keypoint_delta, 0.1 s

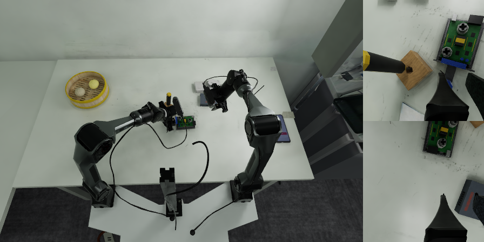R 162 839 568, -29 96 6, -32 -16 93, 38. L -36 882 523, 31 86 41, 35 30 -89, 32. Camera 972, 1 87 50, 100 -1 0

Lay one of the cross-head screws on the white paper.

R537511501487494491502503487 L520500511477511480489517476
